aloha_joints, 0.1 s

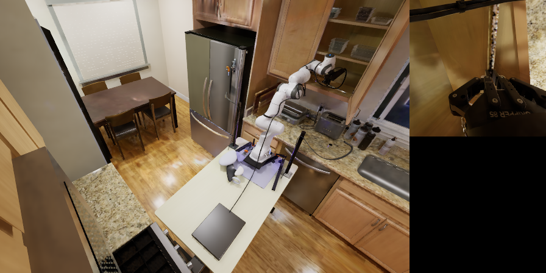R joints 4 21 -28 -65 10 113 -88, 735 -219 542, 45 -17 -88, -80 36 -48, 13. Camera -1413 -451 1382, 58 49 -65, 65 -76 0
[0.072, 0.361, -0.483, -1.136, 0.179, 1.980, -1.536, 0.15]

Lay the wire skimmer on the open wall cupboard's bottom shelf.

[0.041, 0.406, -0.463, -1.100, 0.212, 1.995, -1.628, 0.00]
